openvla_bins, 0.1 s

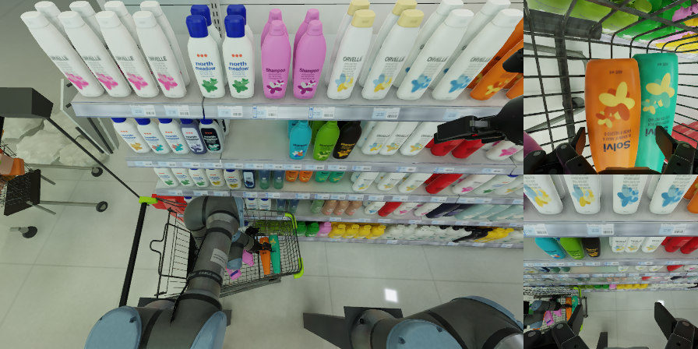R 393 -72 437, 6 6 100, 100 1 -6, 88. L 23 473 1344, 57 51 65, 82 -35 -45, 88. Camera 755, -2 -52 -85

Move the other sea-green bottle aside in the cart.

128 128 128 128 128 128 255 123 125 122 128 128 128 255
